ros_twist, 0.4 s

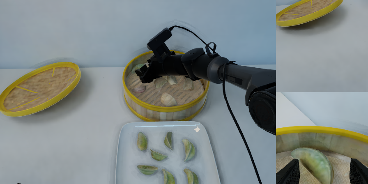R 591 -1 47, 61 56 -55, 72 -69 9, 53. L 171 288 133, 93 -3 -37, -7 -99 -8, 99. Camera 15 8 533, 69 2 -72, -1 -100 -4

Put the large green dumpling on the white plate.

right_twist: {linear: {x: 0.004, y: 0.003, z: -0.011}, angular: {x: 0.00, y: 0.00, z: -0.01}}
right_gripper: {position: 0.046}
left_twist: {linear: {x: 0.000, y: 0.000, z: 0.000}, angular: {x: 0.00, y: 0.00, z: 0.00}}
left_gripper: {position: 0.099}
